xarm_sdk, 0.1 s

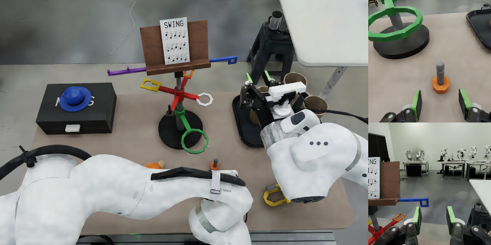R 502 -207 418, 99 15 0, 15 -99 -1, 45. L 378 -120 39, 86 5 -50, 6 -100 0, 62. Camera -1 -8 982, 54 0 -84, -2 -100 -1
right.set_servo_cartesian([501.9, -206.8, 417.6, -96.5, -89.7, -74.9])
right.set_gripper_position(440)
left.set_servo_cartesian([377.5, -120.2, 38.6, -179.9, -59.8, 3.2])
left.set_gripper_position(604)

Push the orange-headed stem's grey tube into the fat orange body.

right.set_servo_cartesian([501.8, -206.8, 417.8, -116.5, -89.7, -55.0])
left.set_servo_cartesian([383.6, -121.4, 35.6, -180.3, -59.7, 3.6])
left.set_gripper_position(602)
